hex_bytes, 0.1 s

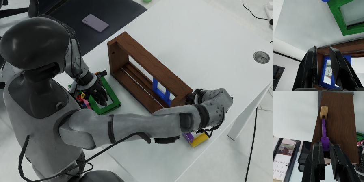R 165 888 550, -28 80 53, -74 17 -65, 12. L -103 954 584, 50 83 -24, 8 23 97, 20. Camera 1054, 0 84 55, 100 0 0

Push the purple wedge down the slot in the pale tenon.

81080581A800800800FFF800800800800800800C2D
